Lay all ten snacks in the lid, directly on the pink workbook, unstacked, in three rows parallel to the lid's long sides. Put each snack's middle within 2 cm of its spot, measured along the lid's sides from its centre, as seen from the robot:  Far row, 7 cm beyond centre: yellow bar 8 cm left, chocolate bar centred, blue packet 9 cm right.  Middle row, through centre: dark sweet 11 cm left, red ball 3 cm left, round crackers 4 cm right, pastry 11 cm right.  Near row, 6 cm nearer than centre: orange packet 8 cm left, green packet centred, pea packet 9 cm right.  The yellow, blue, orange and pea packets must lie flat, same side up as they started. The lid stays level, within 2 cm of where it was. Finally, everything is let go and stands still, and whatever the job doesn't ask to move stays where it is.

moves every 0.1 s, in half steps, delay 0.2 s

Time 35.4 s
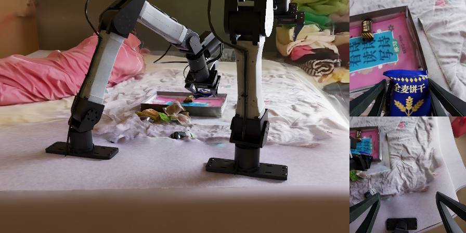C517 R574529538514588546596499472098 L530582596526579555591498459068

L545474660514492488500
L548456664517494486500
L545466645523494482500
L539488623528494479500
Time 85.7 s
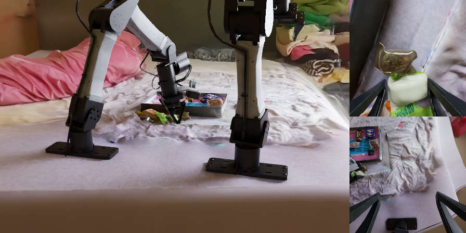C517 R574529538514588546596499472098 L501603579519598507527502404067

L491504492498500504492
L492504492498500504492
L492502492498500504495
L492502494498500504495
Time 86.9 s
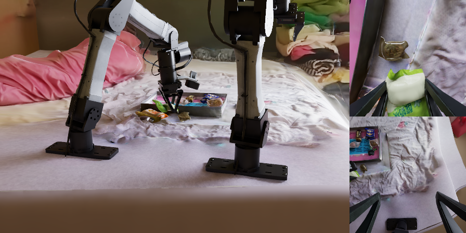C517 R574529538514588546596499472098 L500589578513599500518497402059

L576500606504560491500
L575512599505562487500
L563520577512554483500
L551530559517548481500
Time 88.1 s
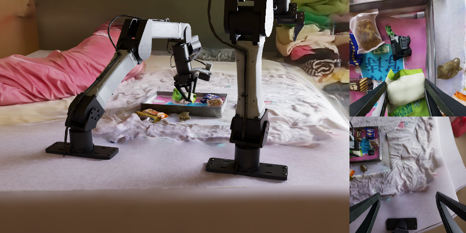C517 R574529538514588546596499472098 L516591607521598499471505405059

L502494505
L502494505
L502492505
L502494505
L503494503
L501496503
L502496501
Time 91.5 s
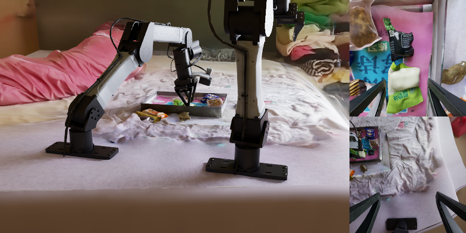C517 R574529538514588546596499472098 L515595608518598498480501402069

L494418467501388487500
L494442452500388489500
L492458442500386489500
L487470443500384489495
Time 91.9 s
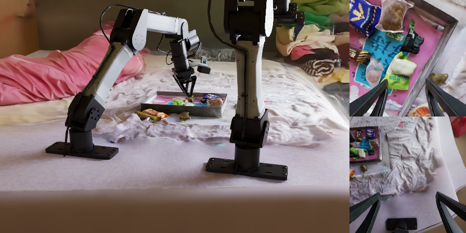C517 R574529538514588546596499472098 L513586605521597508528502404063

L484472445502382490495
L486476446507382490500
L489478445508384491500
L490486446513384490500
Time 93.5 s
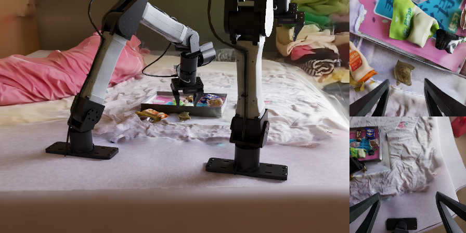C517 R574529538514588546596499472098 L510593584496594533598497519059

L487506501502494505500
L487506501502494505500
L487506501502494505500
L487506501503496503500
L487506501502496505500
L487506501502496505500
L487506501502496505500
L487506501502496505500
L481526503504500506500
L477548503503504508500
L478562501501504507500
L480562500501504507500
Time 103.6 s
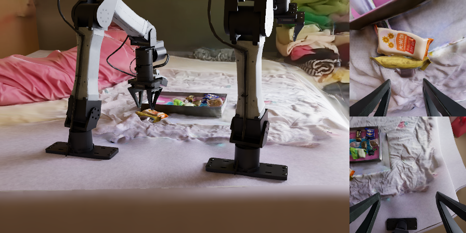C517 R574529538514588546596499472098 L475592576501600501584500445054

L495512487
L495512487
L495512487
L495510487
L497510488
L497510488
L497510488
L497510488
L497510488
L496508490
L499502493
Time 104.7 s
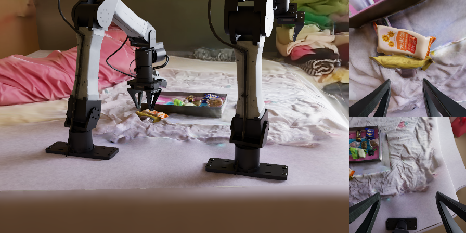C517 R574529538514588546596499472098 L474593576500600500584500445054

hold
L503496499
L503496499
L503496499
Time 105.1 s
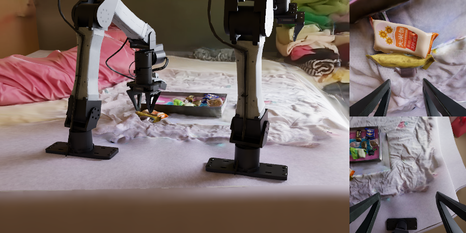C517 R574529538514588546596499472098 L474594575499600499584500445054

L503496499
L503496499
L503496499
L501496498
L501496498
L500494500
L502494501
L502494501
L499510497505500498500
L496528494506500496500
L494542489
L495546491
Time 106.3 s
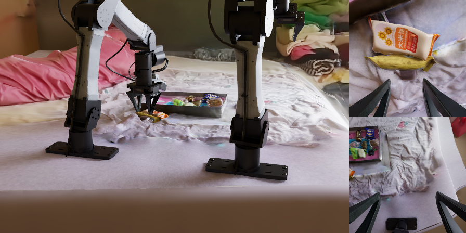C517 R574529538514588546596499472098 L474596575500600501584500445054

L497538497
L498532495
L498516495
L498504495494500504500
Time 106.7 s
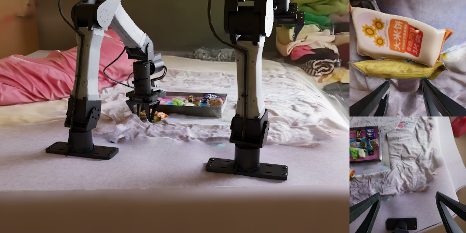C517 R574529538514588546596499472098 L474603574502600504584500445054

L498500495495500502495
L500500500497500501495
L502500501497500501492
L500500500497500501492
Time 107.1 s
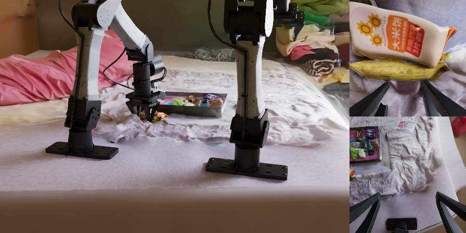C517 R574529538514588546596499472098 L473604574502600503584500445051

L502500501497500501492
L502500501497500501492
L502500501497500501492
L502500501497500501492
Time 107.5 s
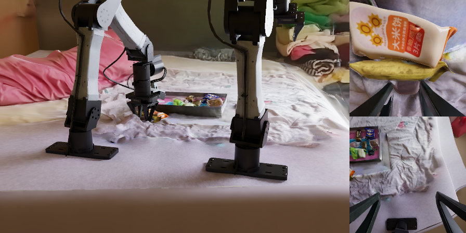C517 R574529538514588546596499472098 L473604574502600503584500445039

L502500501497500501492
L501500503497500501495
L503500503498500499495
L503476503500500500506
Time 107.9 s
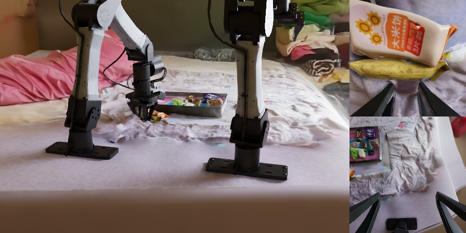C517 R574529538514588546596499472098 L473604574501600503584500445035

L503454503
L507420509504512500500
L509394515510524498500
L515376541514550497500
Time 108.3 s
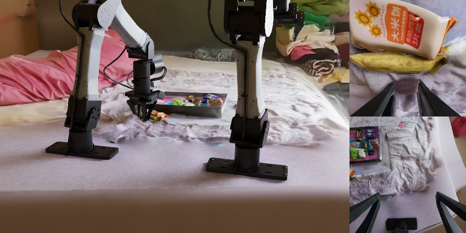C517 R574529538514588546596499472098 L472601572498600498583500445035

L521368563517570496500
L526406602518586499500
L525452626516592504500
L518496636511596509500
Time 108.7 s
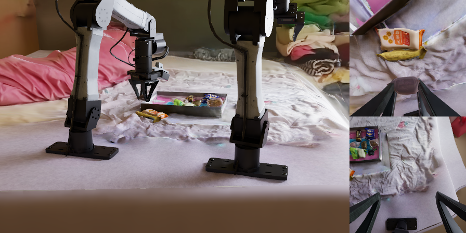C517 R574529538514588546596499472098 L475582578499600501569501427035

L515506634511598511500
L521498635513600505500
L530494634512602503500
L536500626515600500500
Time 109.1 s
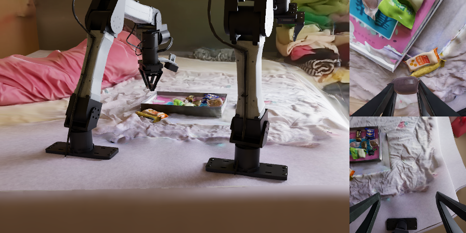C517 R574529538514588546596499472098 L479579601500600508531507405036

L539510619518598494500
L532530588514586493500
L528546566511574494500
L510552543506548501500
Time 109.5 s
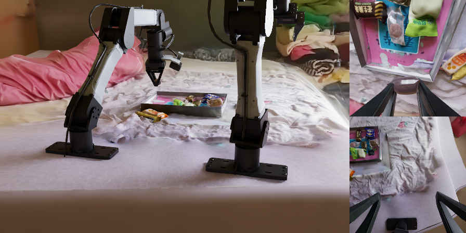C517 R574529538514588546596499472098 L484580622504599515485516402036

L495548537507526505500
L492526523505512504500
L492512514503506503500
L495508507
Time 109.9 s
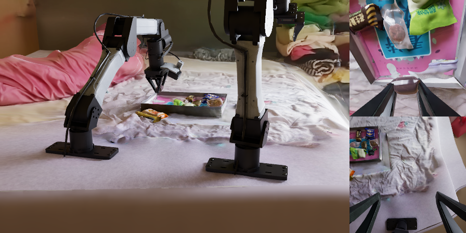C517 R574529538514588546596499472098 L486588629507598516463518409036

L497508507
L497508507
L499508508
L499506508
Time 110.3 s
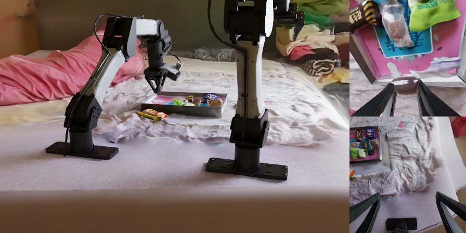C517 R574529538514588546596499472098 L485589630507598517461518410035

L499504508
L499502506
L499502506
L498502506
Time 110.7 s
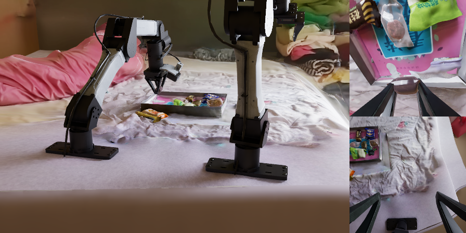C517 R574529538514588546596499472098 L485589630506598516461518410035

L498502506
L498502506
L498502506
L498502506
L498502506
L499502506
L500502504
L500502504
L499508513503500499500
L496516520
L498534521
L501548518
L502550510
L501558498493500501500
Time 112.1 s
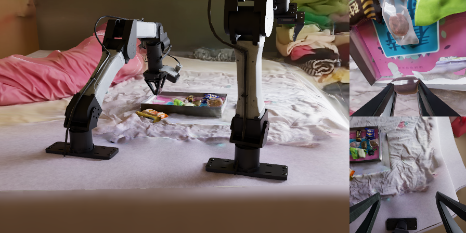C517 R574529538514588546596499472098 L485592633507598519461520410035

L500554496492500503500
L500548496493500501500
L500534496495500502514
L500522496496500500511
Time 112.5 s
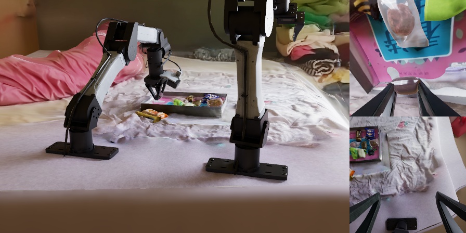C517 R574529538514588546596499472098 L485597634507598519461520410035

L500518496497500501505
L500516496
L499516493
L499514493
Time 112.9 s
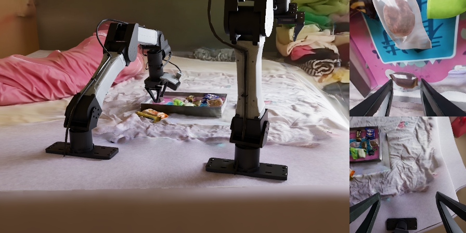C517 R574529538514588546596499472098 L485599635507598519461520410047

L498490490
L497464488
L493426480501502498500
L494390482507506494500
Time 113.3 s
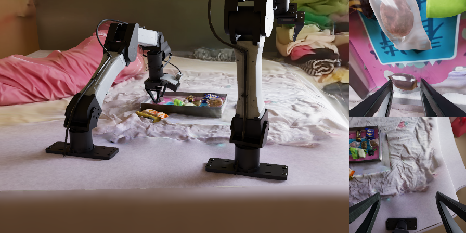C517 R574529538514588546596499472098 L485600634506598517461518410047

L488376451508510492500
L481364427512516488500
L473394391510518487500
L471436375506520485500
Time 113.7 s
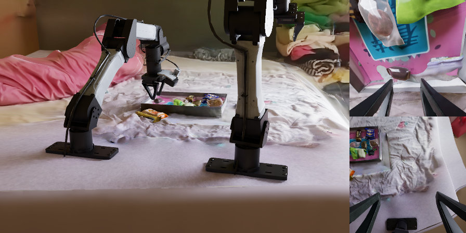C517 R574529538514588546596499472098 L482592626505599512458513410047

L475472355499522487500
L482488349497524486500
L490486350499526482500
L495480354500528480500
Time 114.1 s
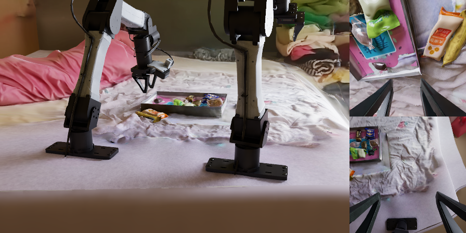C517 R574529538514588546596499472098 L476583606511598514451518415047

L504504384502524481500
L511532413501522483500
L502556453499512493500
L490562478497504503500
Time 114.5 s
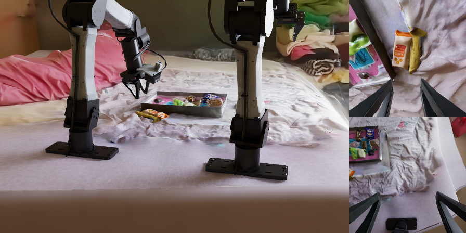C517 R574529538514588546596499472098 L472584586519597513444522420047

L492536492
L495522491
L498514488
L500510489
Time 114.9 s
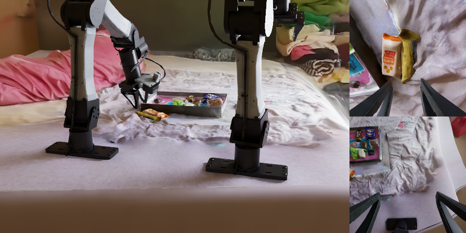C517 R574529538514588546596499472098 L471591583519597513442522421047

L500510489
L500510489
L500510489
L501508492
L502504494
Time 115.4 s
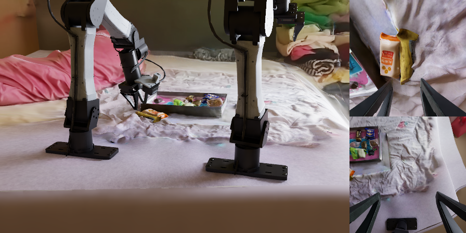C517 R574529538514588546596499472098 L471592583519597512442521421047

hold
hold
L502522501502506501500
L504542502502512501500
L505558498499512502500
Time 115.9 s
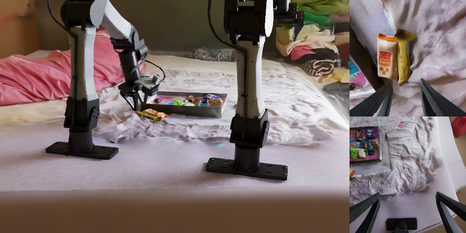C517 R574529538514588546596499472098 L471593583519597513442521421047

L508562497497508503500
L510550498497506501500
L510538496
L508516492
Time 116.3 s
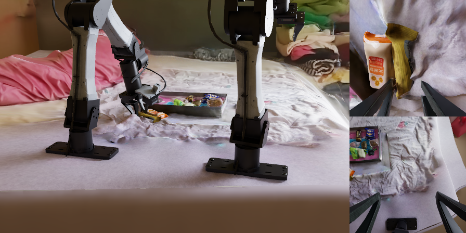C517 R574529538514588546596499472098 L471601584519597513439522424047

L504508486495504502500
L504508484493504501495
L504508486495504502495
L505506487495502502492
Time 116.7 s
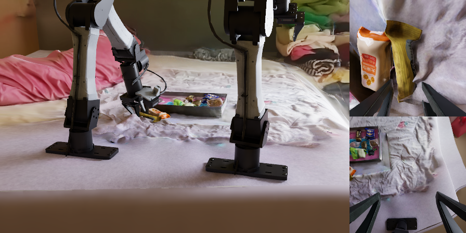C517 R574529538514588546596499472098 L472602585520597515439524425045

L505506487495502502492
L505506489496502500492
L502504490496502500492
L503504488496502500492
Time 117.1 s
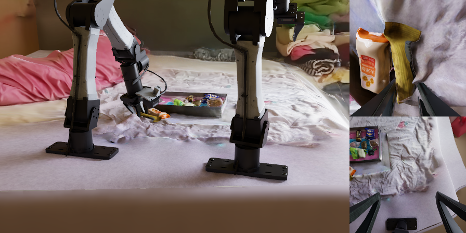C517 R574529538514588546596499472098 L472602585519597514438523425034

L503504488496502500492
L503504488496502500495
L503506488496502500495
L503480488496502500506
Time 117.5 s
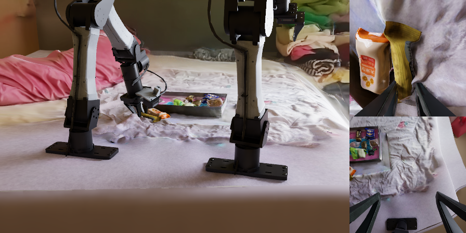C517 R574529538514588546596499472098 L472602585519597514438523425030

L502456490
L504418495499496497500
L513382514509490493500
L529356556519476486500
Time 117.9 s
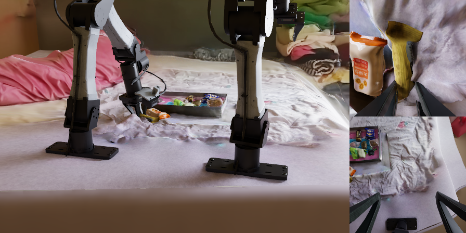C517 R574529538514588546596499472098 L470602581517598507438516424030

L537354581521466485500
L547398609520458484500
L552442629514454487500
L552484633507452488500
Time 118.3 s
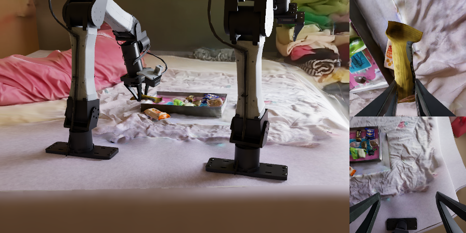C517 R574529538514588546596499472098 L473583588520597514446523419030

L552494637507450490500
L559484638510450487500
L564476640513452486500
L565482628510454487500
